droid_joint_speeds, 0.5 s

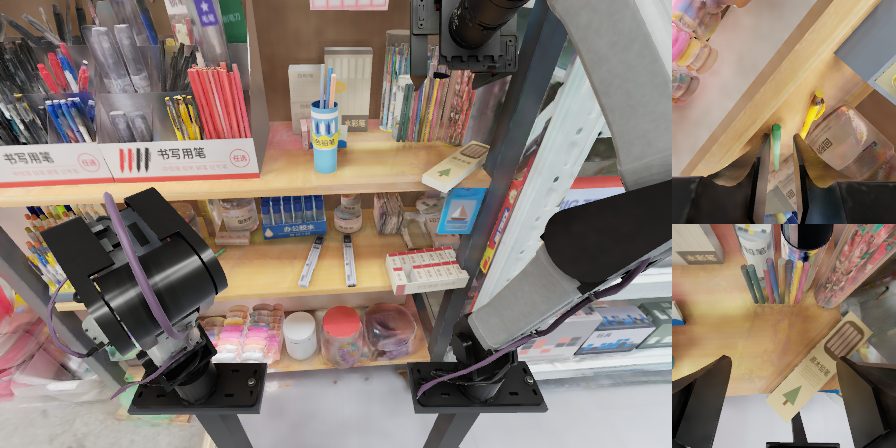R joints 20 76 117 -76 16 11, 275 -173 420, 84 1 -55, 1 -100 0, 87. L joints 47 60 8 1 8 -99, 206 369 16, 52 37 -77, 42 67 61, 19. Camera -252 -4 561, 78 1 -63, 0 -100 -1

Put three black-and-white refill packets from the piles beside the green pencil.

[0.00, 0.00, 0.00, 0.00, 0.00, 0.00, 0.00, -0.10, -0.82, 0.08, -0.78, 0.03, 0.22, 0.50]
